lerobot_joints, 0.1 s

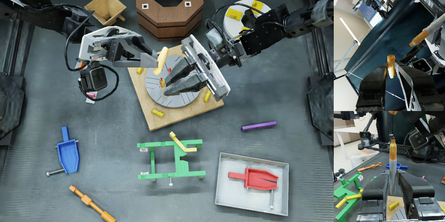R joints -23 16 42 124 72 -154, -2 -4 161, -51 86 1, 86 51 0, 11. L joints 24 4 40 61 -70 95, 4 16 265, -53 -84 8, 56 -42 -71, 12. Camera -247 -8 722, 33 1 -94, 0 -100 0
{"right_j1.pos": -22.5, "right_j2.pos": 15.9, "right_j3.pos": 42.4, "right_j4.pos": 124.4, "right_j5.pos": 71.8, "right_j6.pos": -154.1, "right_grip.pos": 17, "left_j1.pos": 23.6, "left_j2.pos": 4.3, "left_j3.pos": 40.1, "left_j4.pos": 61.3, "left_j5.pos": -69.9, "left_j6.pos": 95.3, "left_grip.pos": 19}

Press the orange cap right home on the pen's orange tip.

{"right_j1.pos": -22.2, "right_j2.pos": 15.7, "right_j3.pos": 42.4, "right_j4.pos": 124.9, "right_j5.pos": 71.9, "right_j6.pos": -154.3, "right_grip.pos": 0, "left_j1.pos": 24.5, "left_j2.pos": 5.1, "left_j3.pos": 39.6, "left_j4.pos": 62.5, "left_j5.pos": -70.1, "left_j6.pos": 124.6, "left_grip.pos": 0}
